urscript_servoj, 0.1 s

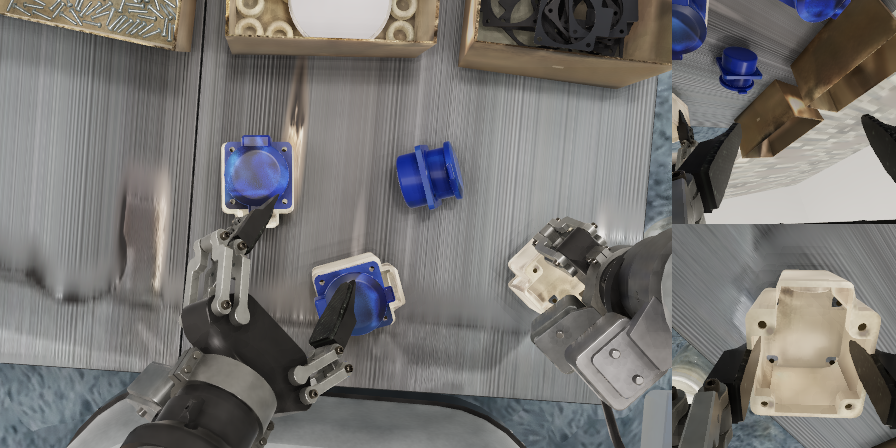R joints -9 65 -105 68 -6 -10 -25, 276 -195 56, 0 -1 -100, 62 78 0, 60. L joints 32 -55 82 -97 130 -9 57, 279 31 203, 64 -29 -72, 65 71 29, 77. Camera 310 37 712, -3 -4 -100, 12 -99 4
servoj([-0.1485, 1.1345, -1.8285, 1.1825, -0.1040, -0.1832, -0.4424]) # right
rq_move(103) # right
servoj([0.5630, -0.9661, 1.4244, -1.6965, 2.2636, -0.1627, 0.9864]) # left
rq_move(60) # left

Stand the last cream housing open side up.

servoj([-0.1481, 1.1334, -1.8252, 1.1864, -0.1020, -0.1838, -0.4402]) # right
rq_move(139) # right
rq_move(59) # left
